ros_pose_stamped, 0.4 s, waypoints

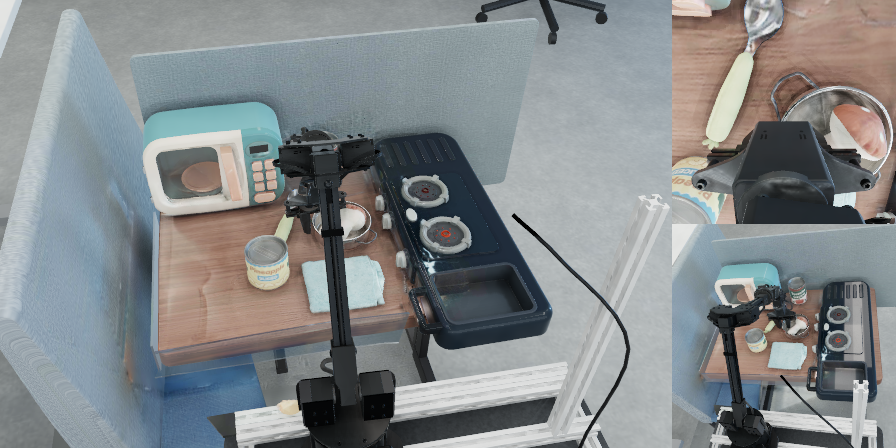R 393 -25 32, 1 -1 -100, 6 -100 1, 21. Camera -401 85 763, 73 -13 -67, -18 -98 0
pose: {position: {x: 0.3931, y: -0.0248, z: 0.0316}, orientation: {x: 1.000, y: 0.030, z: 0.003, w: 0.003}}
gripper: {position: 0.0210}

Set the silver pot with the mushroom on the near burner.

pose: {position: {x: 0.3908, y: -0.0236, z: 0.0278}, orientation: {x: 0.999, y: 0.032, z: -0.003, w: 0.001}}
gripper: {position: 0.0205}
